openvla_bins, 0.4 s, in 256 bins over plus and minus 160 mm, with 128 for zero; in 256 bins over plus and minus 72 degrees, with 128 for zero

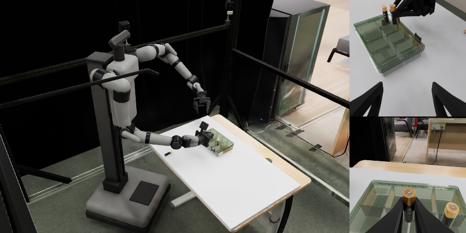R 219 108 1931, 72 -24 65, 68 42 -60, 13. L 180 -28 2088, 3 89 -46, -100 2 -4, 59. Camera 1282, 0 -83 -56

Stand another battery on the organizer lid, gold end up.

129 138 136 128 128 128 0 128 128 128 128 128 128 171
